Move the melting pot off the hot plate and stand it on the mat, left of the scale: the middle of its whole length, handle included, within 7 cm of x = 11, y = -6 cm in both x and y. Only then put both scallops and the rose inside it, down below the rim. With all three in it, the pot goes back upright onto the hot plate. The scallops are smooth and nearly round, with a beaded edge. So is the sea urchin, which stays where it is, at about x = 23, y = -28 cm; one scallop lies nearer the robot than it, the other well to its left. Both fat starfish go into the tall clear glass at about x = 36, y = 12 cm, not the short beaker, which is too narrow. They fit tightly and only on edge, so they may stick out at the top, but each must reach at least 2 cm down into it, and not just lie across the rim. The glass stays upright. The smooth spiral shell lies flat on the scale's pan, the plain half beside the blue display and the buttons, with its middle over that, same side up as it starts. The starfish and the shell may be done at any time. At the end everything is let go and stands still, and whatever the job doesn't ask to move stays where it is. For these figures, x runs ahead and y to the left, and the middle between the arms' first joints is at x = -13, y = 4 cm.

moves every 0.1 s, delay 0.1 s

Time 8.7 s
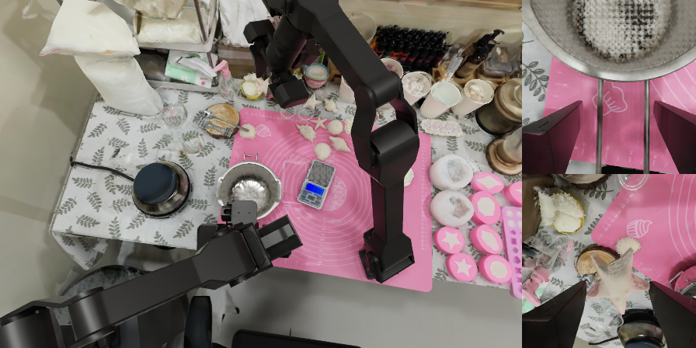C571 R499648349469595498544512411047 L490678274500593537600501499056

L501465509506513502500
L499469522510525504500
L501476534514532506500
L501483537515533507500
L500486538516533509500
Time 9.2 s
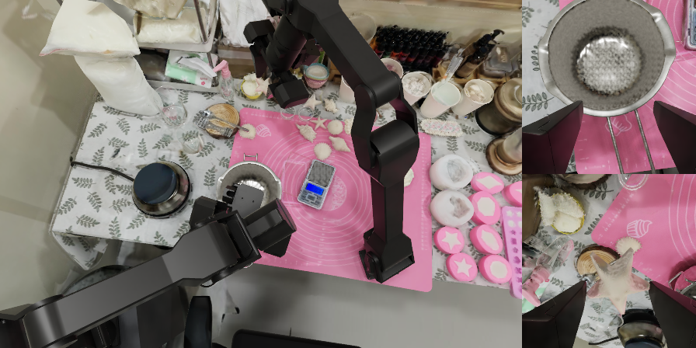C571 R499648349469595498544512411047 L490664285510587549591511461056

L499486538517532510500
L500486537518531512500
L501486536519530513500
L500485536520529515500
L500486535521528515500
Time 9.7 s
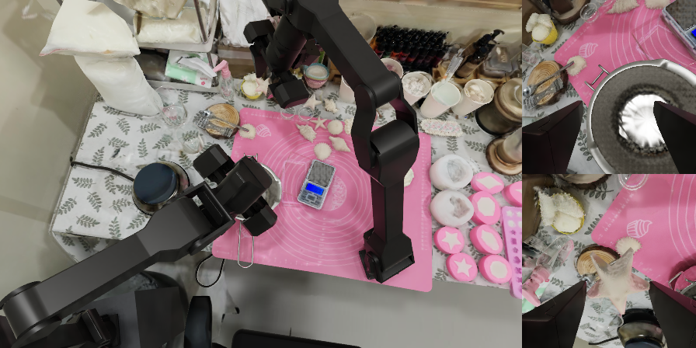C571 R499648349469595498544512411047 L490657304525574562554543427056

L500486534522526516500
L500487534523525517500
L500487533524524517500
L500487532525523517500
L500487532526522518500
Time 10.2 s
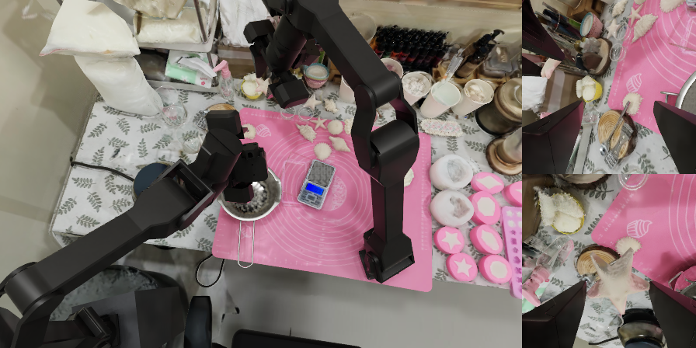C571 R499648349469595498544512411047 L490651321538556574505578438056

L501488532526522518500
L501487532527521518500
L500487532527520517500
L501488526524516515500
L501491521520513513500
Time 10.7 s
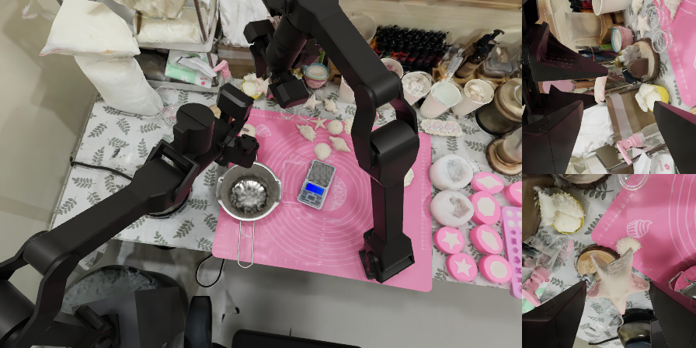C571 R499648349469595498544512411047 L490645337553536577464592482056

L501495511510507506500
L500498504503503502500
hold
hold
hold
